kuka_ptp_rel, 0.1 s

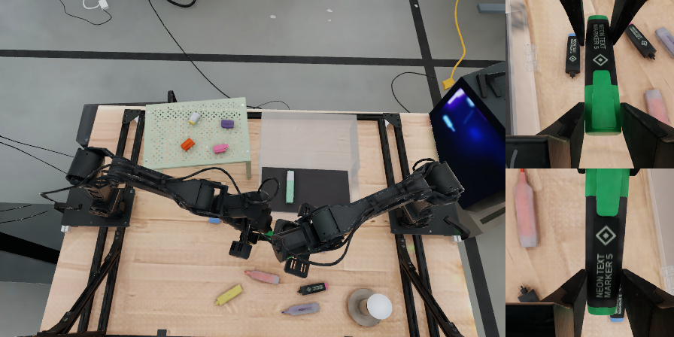R joints 21 105 86 -61 8 35, -113 -98 129, 7 20 -98, 96 -27 2, 23. L joints -9 105 73 -15 6 5, -92 -21 136, -20 -65 -73, -96 28 2, 25. Camera -292 5 1032, 40 2 -91, 3 -100 -1

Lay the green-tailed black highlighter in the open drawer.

R: PTP_REL {A1 0.08, A2 -0.13, A3 -0.27, A4 0.10, A5 -0.02, A6 0.09}
R: GRIP(0.0)
L: PTP_REL {A1 0.12, A2 -1.05, A3 -1.31, A4 0.19, A5 0.10, A6 0.11}
L: GRIP(0.0)
